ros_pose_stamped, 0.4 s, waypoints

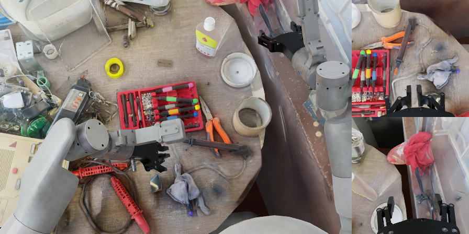R 565 -226 179, 80 11 -59, 14 -99 1, 71. L 323 83 129, 1 -57 -82, -100 -5 2, 10. Camera 116 82 1118, 28 -4 -96, -14 -99 0
right_pose: {position: {x: 0.5649, y: -0.2262, z: 0.1790}, orientation: {x: -0.890, y: -0.067, z: -0.451, w: 0.027}}
right_gripper: {position: 0.0706}
left_pose: {position: {x: 0.3229, y: 0.0828, z: 0.1286}, orientation: {x: 0.692, y: -0.656, z: 0.211, w: 0.214}}
left_gripper: {position: 0.0097}

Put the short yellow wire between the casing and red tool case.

left_pose: {position: {x: 0.2796, y: 0.0106, z: 0.1018}, orientation: {x: 0.560, y: -0.793, z: 0.138, w: 0.198}}
left_gripper: {position: 0.0091}
